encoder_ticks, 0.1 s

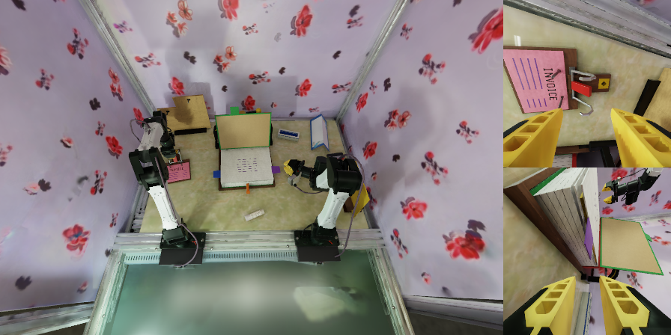R joints -7 113 31 54 -66 -111, 357 -196 71, 47 86 -19, 16 13 98, 30. L joints 12 126 110 -66 -4 -91, 450 414 102, 13 11 -99, 96 23 15, 61. Camera -167 -2 963, 50 -1 -86, -2 -100 0
1973,3333,2397,2668,1301,780,30,2190,3480,3305,1298,2000,1012,61

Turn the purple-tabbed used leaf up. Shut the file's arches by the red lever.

1972,3324,2375,2666,1274,773,31,2209,3552,3405,1196,2049,1043,63
